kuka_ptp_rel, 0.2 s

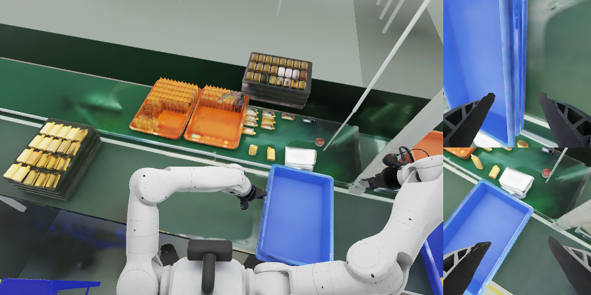R joints 86 -44 -108 -52 70 31 87, 364 -576 456, 40 15 -90, 34 -94 0, 82. L joints 147 88 -147 -93 -15 -18 -28, 369 -195 213, 8 -48 -87, 19 86 -46, 64. Camera -94 -21 1285, 57 0 -82, 3 -100 3

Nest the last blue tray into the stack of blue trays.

L: PTP_REL {A1 -3.29, A2 -5.08, A3 0.10, A4 -3.58, A5 -0.59, A6 -2.08, A7 -1.09}
L: GRIP(82.2)
